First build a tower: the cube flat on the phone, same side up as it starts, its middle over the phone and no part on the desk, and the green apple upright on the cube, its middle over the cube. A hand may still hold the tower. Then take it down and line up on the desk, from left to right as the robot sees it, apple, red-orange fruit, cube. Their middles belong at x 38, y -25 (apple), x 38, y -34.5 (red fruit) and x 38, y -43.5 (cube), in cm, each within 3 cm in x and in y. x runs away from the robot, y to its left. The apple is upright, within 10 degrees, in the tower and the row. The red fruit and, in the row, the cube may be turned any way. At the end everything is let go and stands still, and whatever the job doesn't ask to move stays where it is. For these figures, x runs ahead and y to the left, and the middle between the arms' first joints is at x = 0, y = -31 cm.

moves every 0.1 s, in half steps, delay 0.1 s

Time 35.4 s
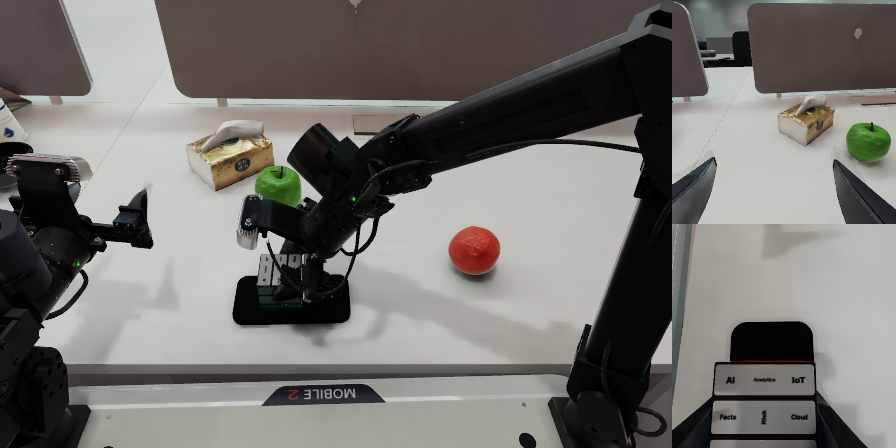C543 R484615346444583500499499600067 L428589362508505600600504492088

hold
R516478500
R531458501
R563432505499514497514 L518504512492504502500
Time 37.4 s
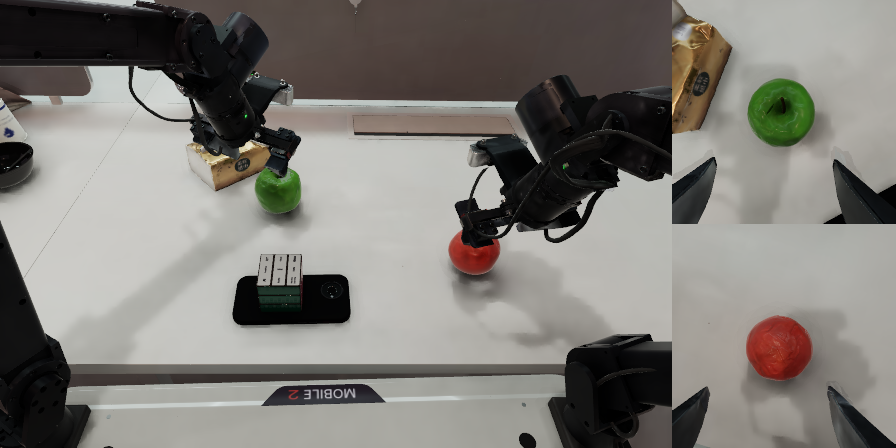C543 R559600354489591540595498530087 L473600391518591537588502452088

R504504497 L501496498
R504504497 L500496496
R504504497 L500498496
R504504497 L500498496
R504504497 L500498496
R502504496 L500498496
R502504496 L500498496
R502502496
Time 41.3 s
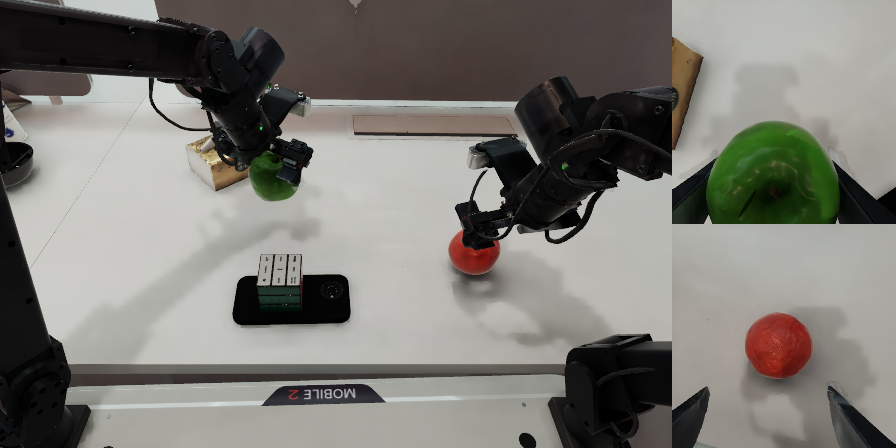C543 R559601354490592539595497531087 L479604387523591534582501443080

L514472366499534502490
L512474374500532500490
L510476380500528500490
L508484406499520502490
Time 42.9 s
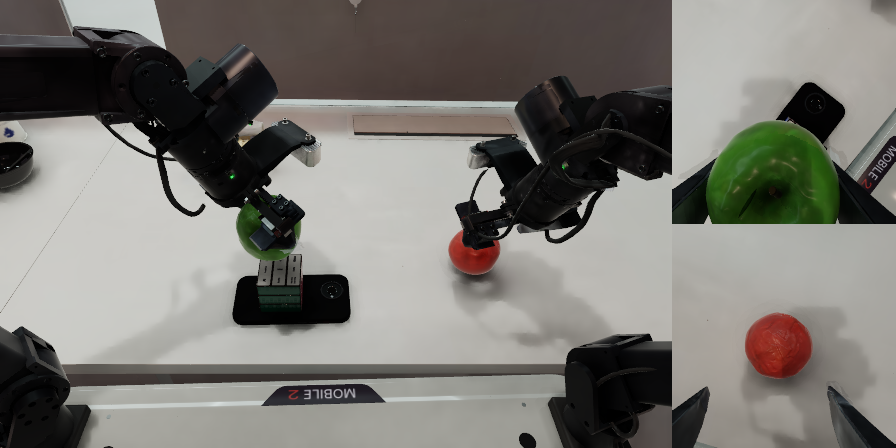C543 R559601354490592539595497531087 L483595350532591526562500422080

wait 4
L508512486
L515524472
L514530474
L508528489
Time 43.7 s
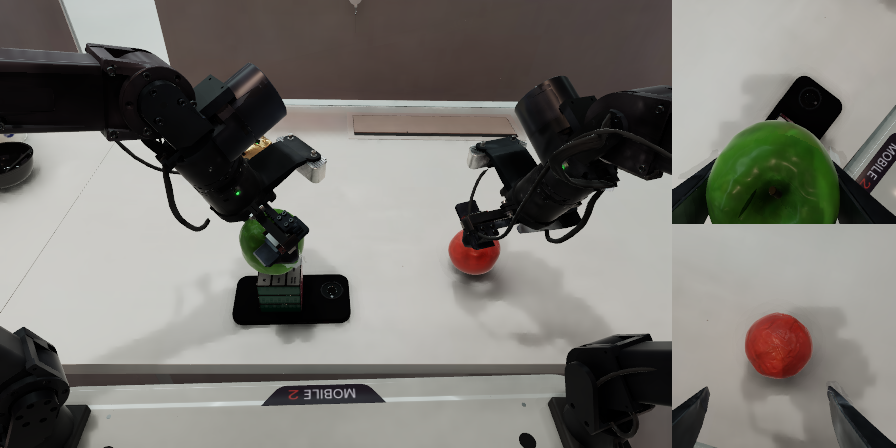C543 R559601354490592539595497531087 L484599346531592525561501421080

L504524500
L504518502
L500514500
L495514497
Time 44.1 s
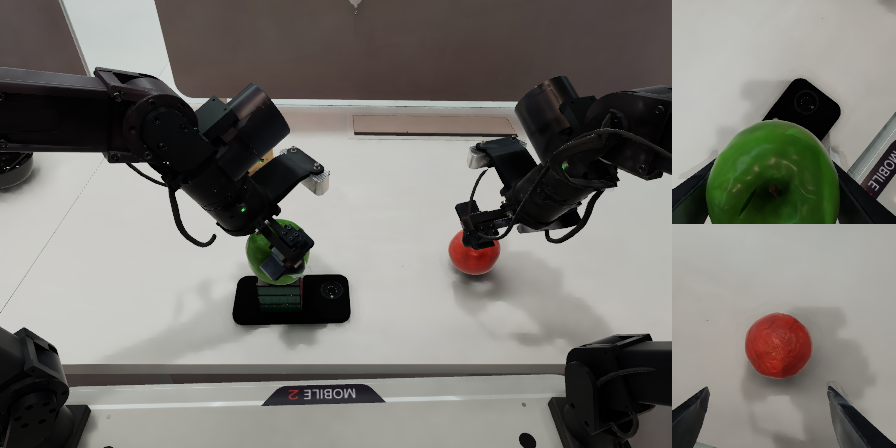C543 R559601354490592539595497531087 L486602346533590527562501422080

L494514494
L492514493497500505490
L492514493497500505490
L492514493497500505490
L491514495495500504490
L492514493495500504490
L493514492495502504490
L492514493495502504490
L493514492495502504490
L492514493495500504490
L492514493497500505490
L492514493497500505490
L492514493495502504490
L492514493495500504490
L493514492495502504490
L491488495495500504490
L493464496494498506490
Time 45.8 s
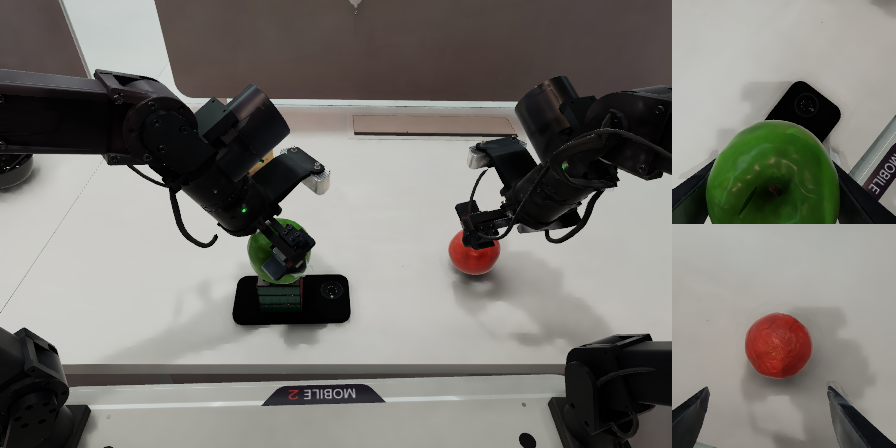C543 R559601354490592539595497531087 L486602347534590528562501422080

L491468545497488505490
L492484594499480502490
L487520620499472502490
L492534628501470498490
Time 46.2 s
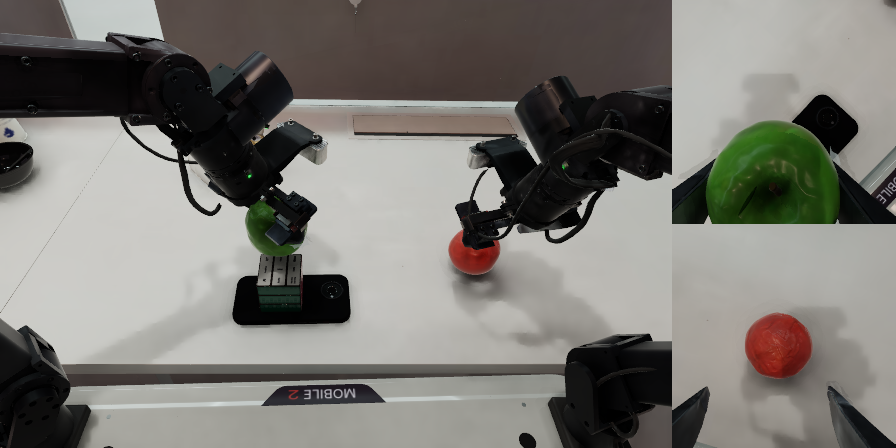C543 R559601354490592539595497531087 L484599358528592529570501429080

L497538626502472496490
L500534625502474496490
L501522598502480496490
L500516575502486496490
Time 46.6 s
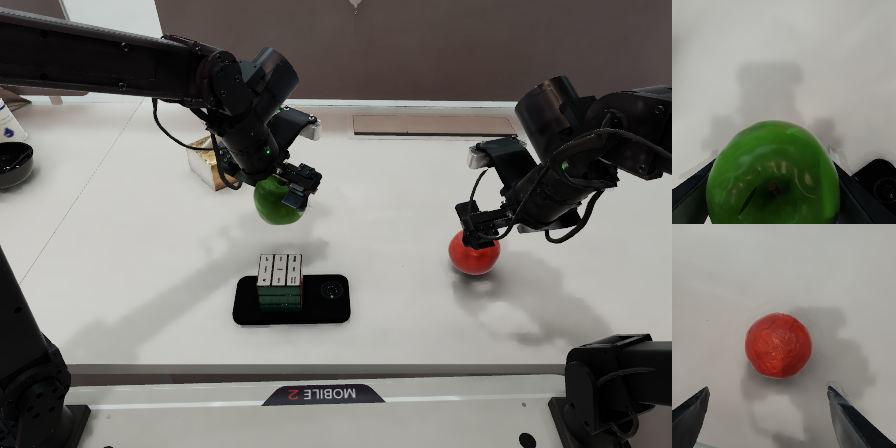C543 R559601354490592539595497531087 L482608381521592533582502443080

L501504539502494496490
L505498516
L504494505
L504494505
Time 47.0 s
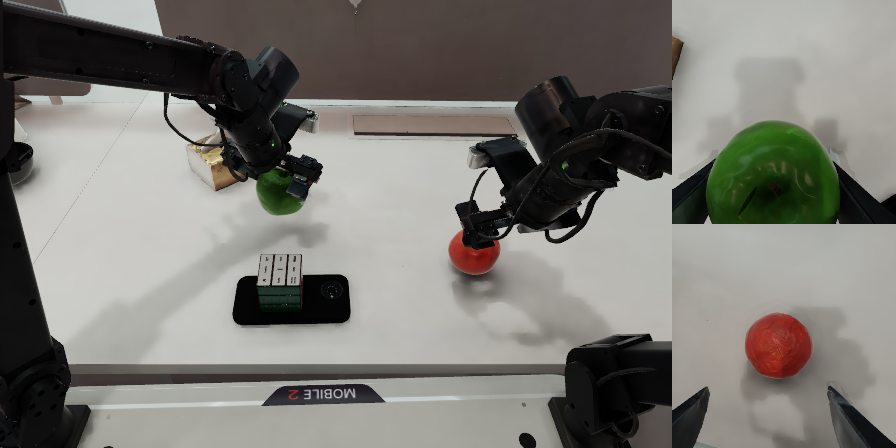C543 R559601354490592539595497531087 L482610388520592535585501447080

L504494502
L504494502
L504496502
L504496502
L504494502
L504496500
L503496499
L502496501
L502496501
L503496499
L503496499
L503496499
R501524514 L502512517
R503546529 L502528533
R495570538 L501542532
R487578545 L501542519
R484564537504496505500 L503534506
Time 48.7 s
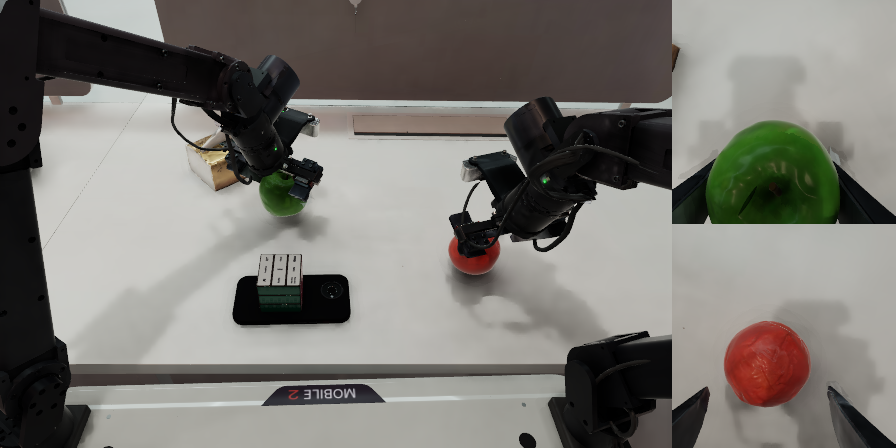C543 R560611358492593537595496530087 L482615393520592535585501448080

R485544531504498505500 L502528501
R489520519505498503500 L502514501
R493506508 L502504501
R496500503502498501471 L500500500500502500514
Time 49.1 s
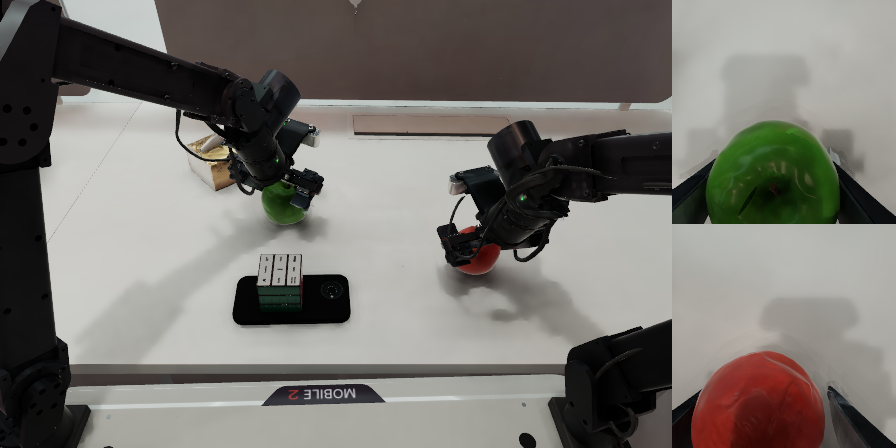C543 R558619363491592538595497531087 L482619393521591535585501447080

R498500499501498503471 L500500500500502500508
R498500499501500503483 L500500500500500500506
R496502498499500502487
R496502498499498502488 L496480491
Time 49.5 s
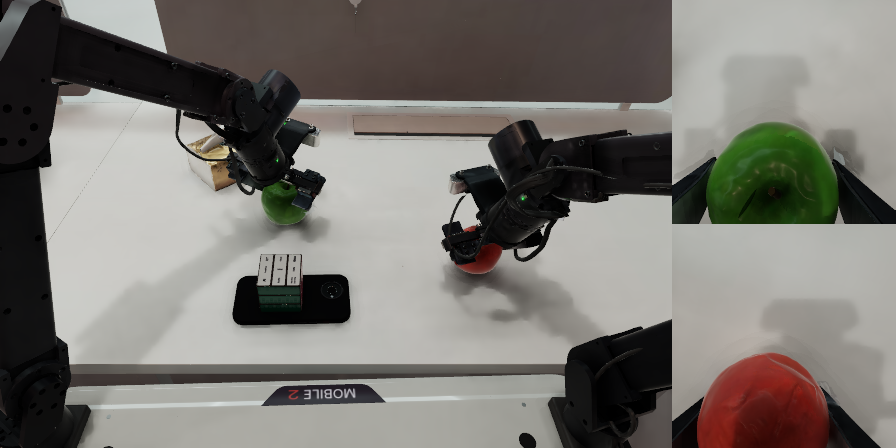C543 R558618363491592539595497531072 L482619393521591535585501447086

R496500498500498500488 L491460484
R496476500 L481428472
R496454500 L476408464
R465438518501492503490 L445408459500492500500
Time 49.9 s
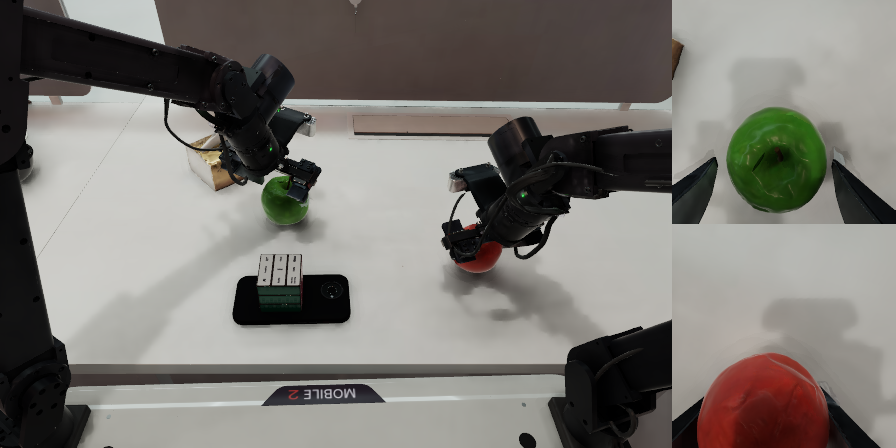C543 R558616363490592538595497531072 L480611390521591535585501447086

R438440530499486502490 L418422458500484500500
R408464548497480501490 L389448465500478500500
R393488558497480501490 L378466470502476501500
R386502563498478499490 L380478473502480501500
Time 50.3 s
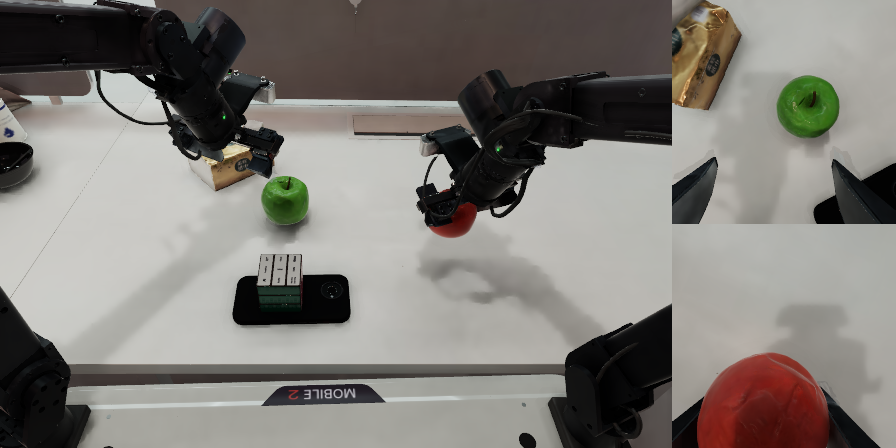C543 R545606371486592537591497542072 L465596384519590540590501457086

R384498567502478501490 L392482477503484499500
R388496567504480502490 L419488481501490498500
R393498562504482502490 L438492484
R418500546502486501490 L472496489
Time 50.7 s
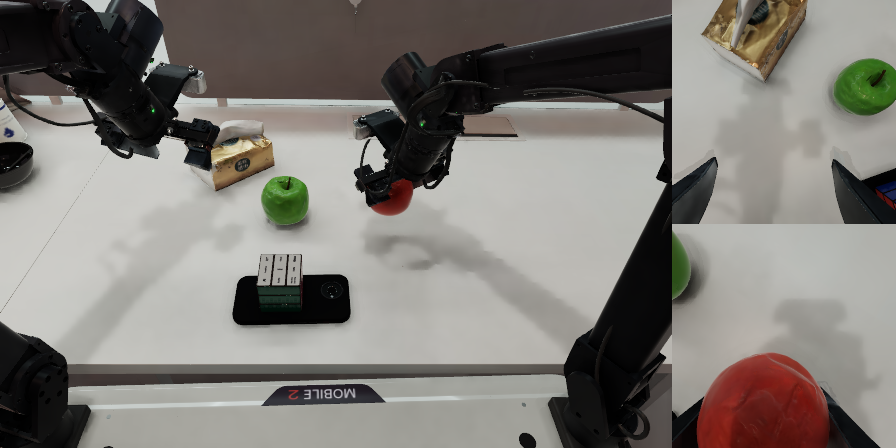C543 R523607384481592534584497554072 L445592381514589544595501468086

R439500533500490500490 L490500493
R469500515 L501502494
R487500502 L501502494
L501502494
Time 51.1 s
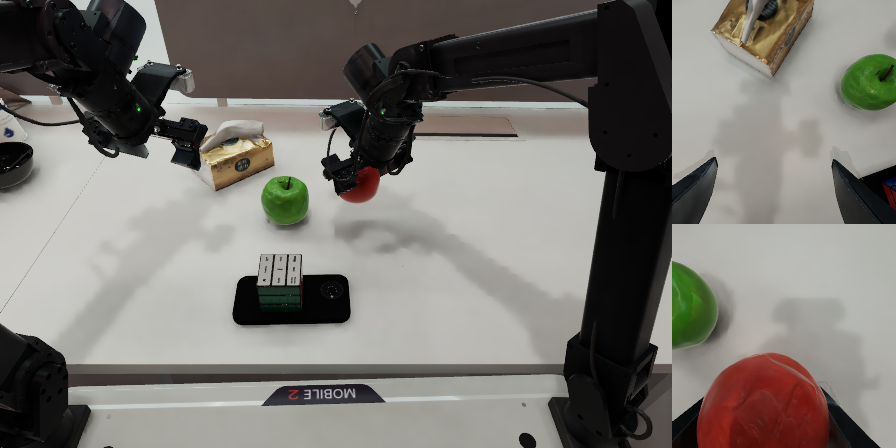C543 R513607391479592533581497558072 L442592381514589544595501468086

L503502495
L503502495
L500502496
L500502496
L502500496
L502500496
hold
R485514510
R471532520
R474548518
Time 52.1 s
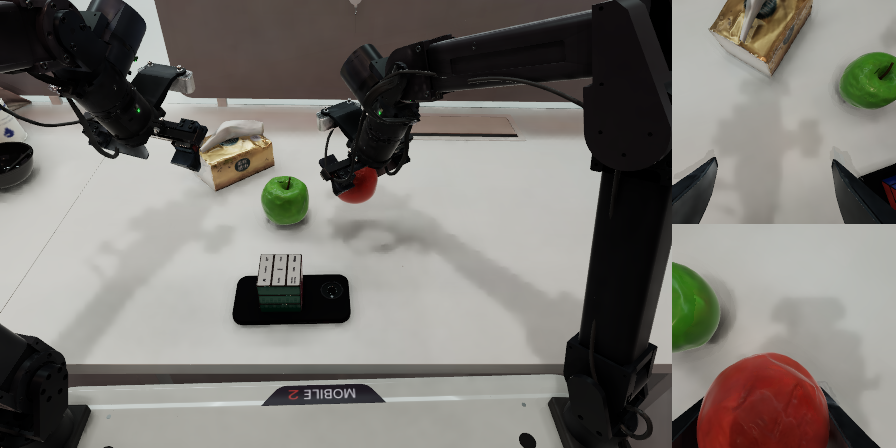C543 R511609391479592533581497559072 L442592381514589543594501467086

R487550511
R496538507
R498532504
R498518504
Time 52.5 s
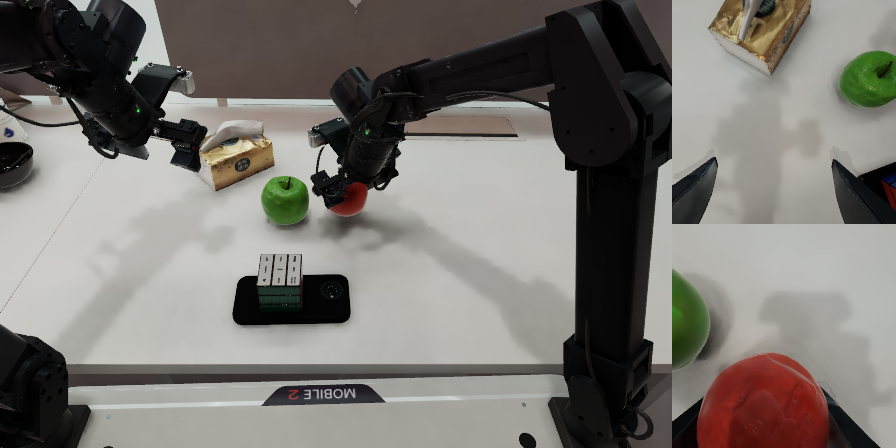C543 R509617393479592533580497560072 L442592380514589543594501467086

R499508502
R499504502499502502518
R500504500499502502518
R502502501500502500512
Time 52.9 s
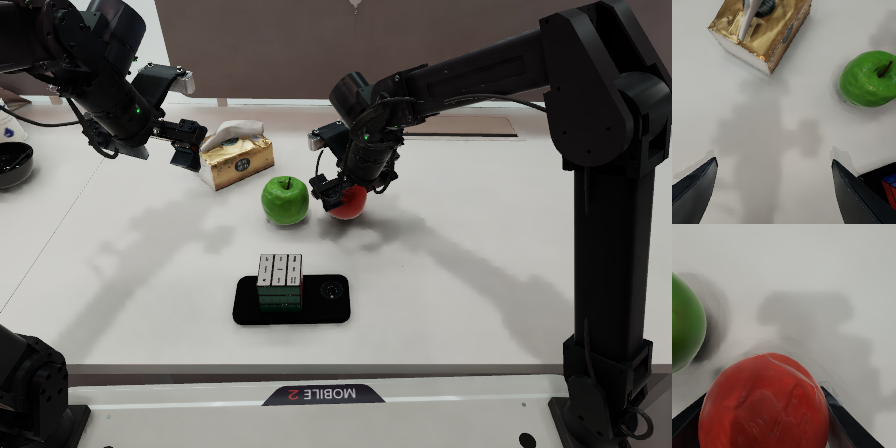C543 R509618393479592533580497559080 L442592380514589543594501467086

hold
R508480493
R513460484
R520424468500494500493
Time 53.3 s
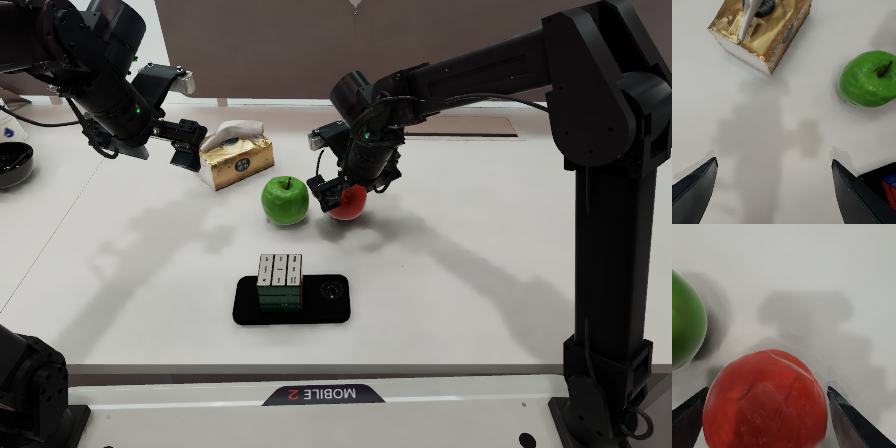C543 R509616392479592533580497559087 L442592380514589543594501467086

R523404453500486500493
R499418427500464500500
R473444403497444501500
R458476393496434500500
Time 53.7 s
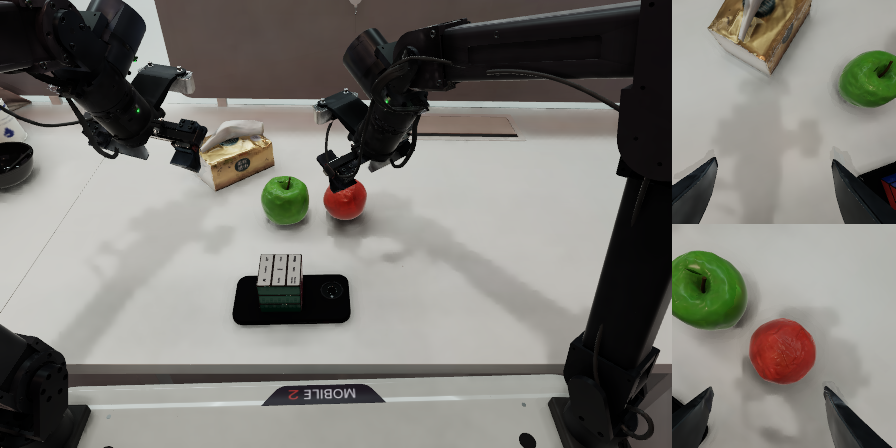C543 R510600383474591532572496569081 L442592380514589543594501467086

R457490399496432498500
R454498404496432498500
R452500403498432499500
R453502399497436501500
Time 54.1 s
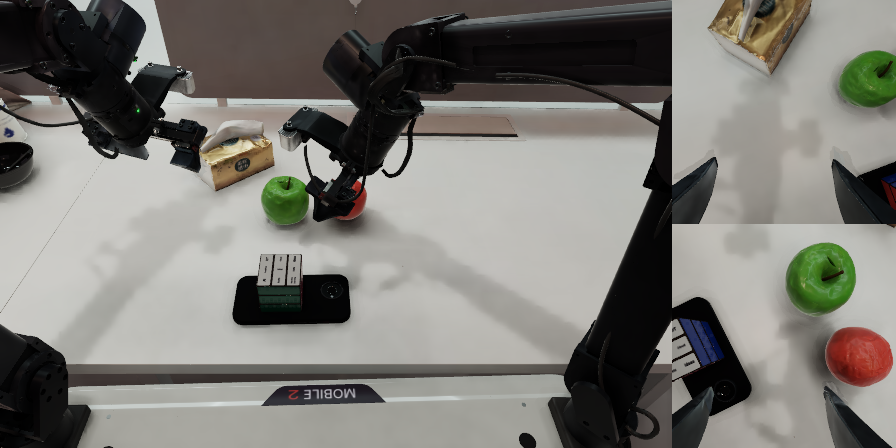C543 R501597366464592517537497593081 L442592380514589543594501467086

R454504395497438501500
R465512410497454501500
R476518428497470501500
R489512462497486501500
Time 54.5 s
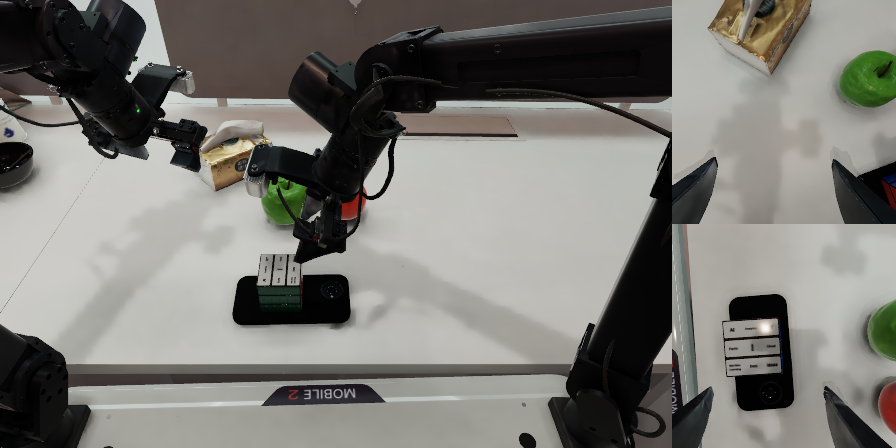C543 R493598349461592503503498600081 L442592380514589543594501467086

R493502487499494502500
hold
hold
R488520498
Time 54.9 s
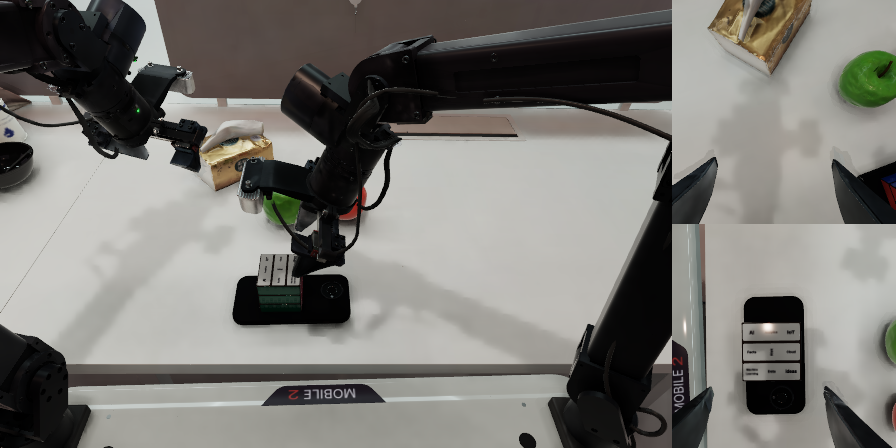C543 R492599346461592501499498600081 L442592380514589543594501467086

R476542498499498502500
R466566495
R465574497497498501500
R471560498
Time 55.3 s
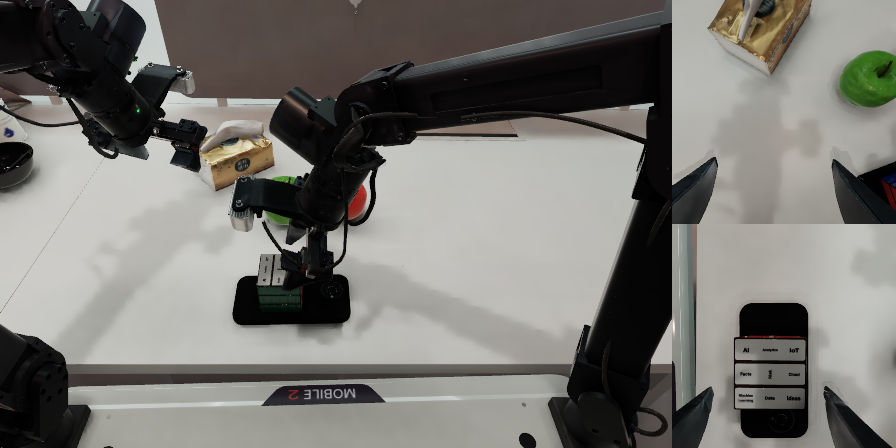C543 R487607346461592500497498600081 L442592380514589543594501467086

R478544499
R485522499
R494512499
R501506498500502500465
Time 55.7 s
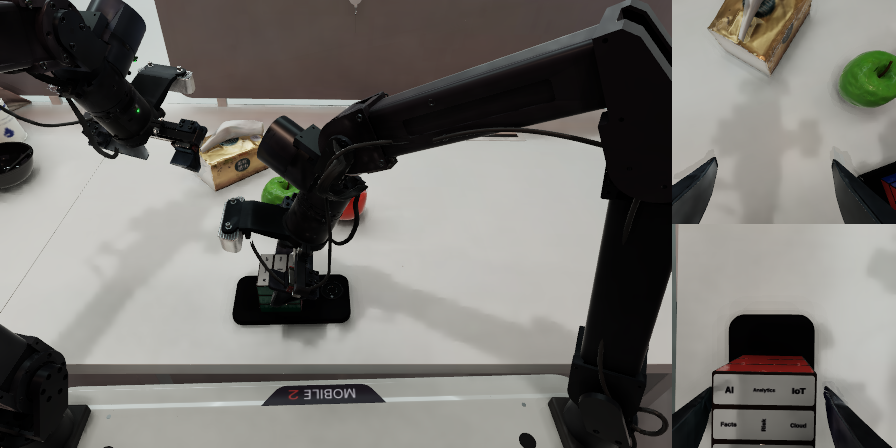C543 R484614346460592500497498600081 L442592380514589543594501467086

R501506498500502500465
R501506498498500499478
R503504499498500499489
R503504499500500500489
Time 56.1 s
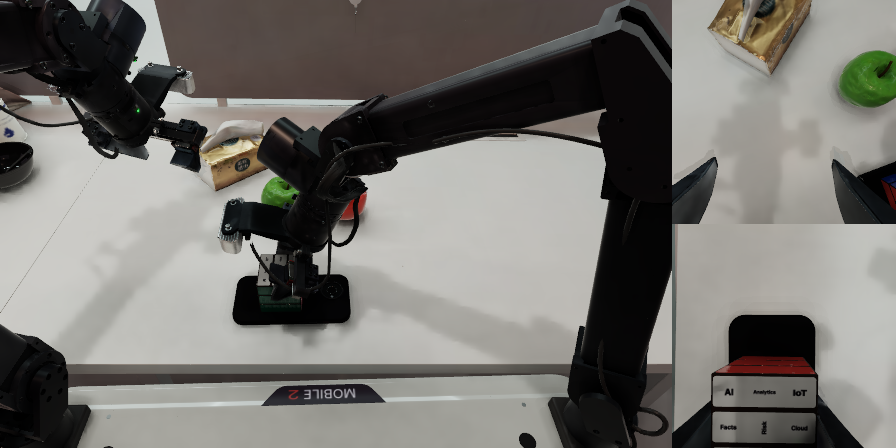C543 R484614346460592500497498600058 L442592380514589543594501467086

R501504498498502499489
R502478501498506499490
R504452502500508500490
R539438524500528500490
R575438546500544500490
R603468563498560499490
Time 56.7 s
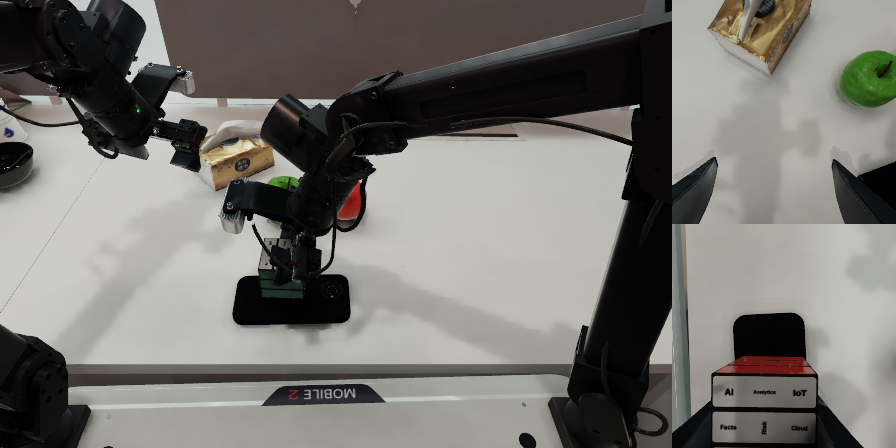C543 R487606348459591505506498600058 L442592380514589543594501467086

R611498567496568498490
R606510569496572498490
R593506571499570502490
R587504584502570501490
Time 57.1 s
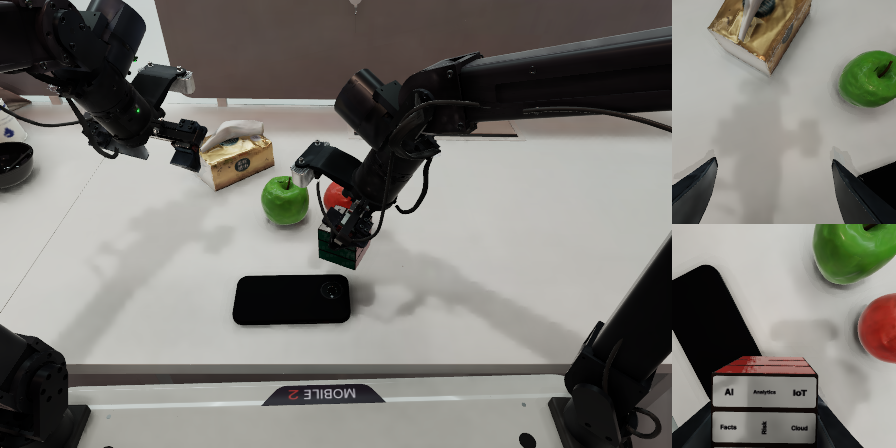C543 R509604360467592520547498588058 L442592380514589543594501467086

R584506589502570501490
R577506601502568501490
R570510609502564501490
R550506596502550501490
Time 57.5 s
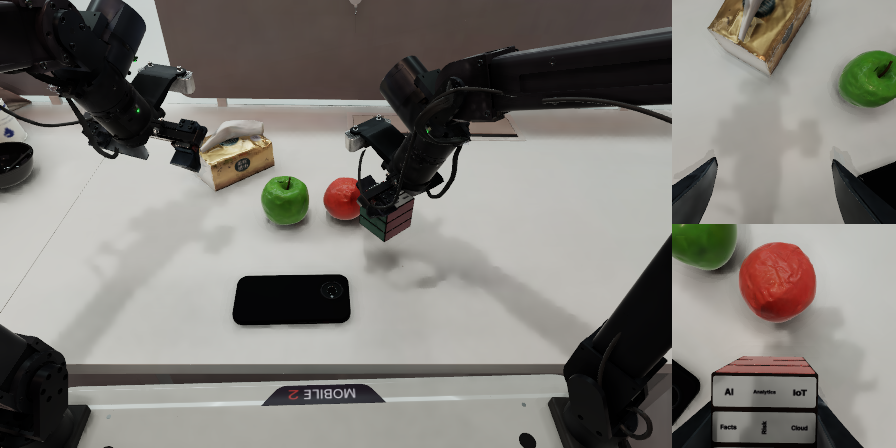C543 R525605376479592532580497560058 L442592380514589543594501467086

R532504579504534502490
R511502542501518503490
R504500518501508503490
R500498504
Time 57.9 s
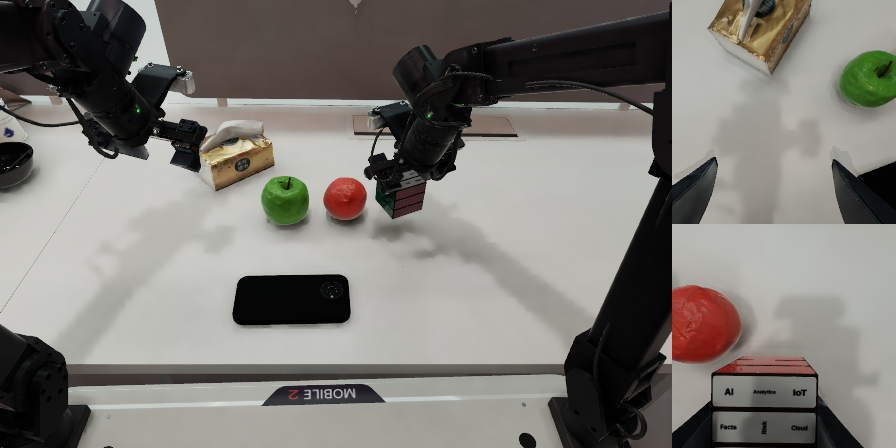C543 R530606388485592536590497544058 L442592380514589543594501467086

hold
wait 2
R504514518
R510530535
R508544532
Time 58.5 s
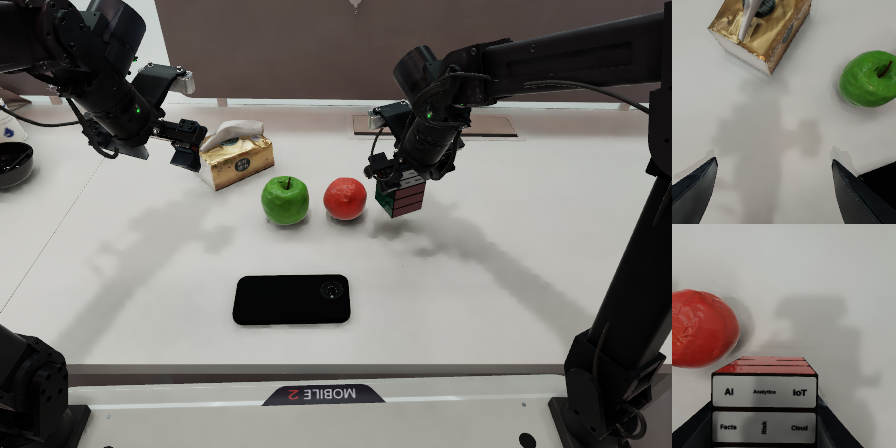C543 R531608390485592536590498543058 L442592380514589543594501467086

R503544520
R498538508
R496532503
R497516501
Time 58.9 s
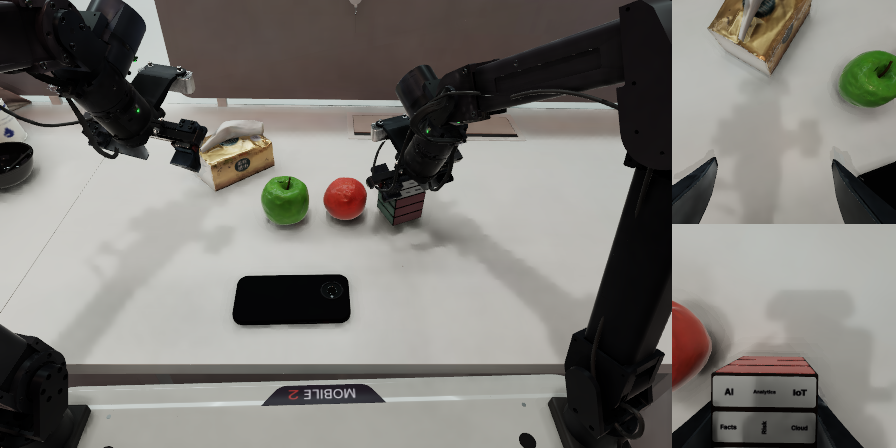C543 R532616393485592536591498542058 L442592380514589543594501467086

R497506501
R500502500500498500518
R498502499500498500518
R498502499500498500513
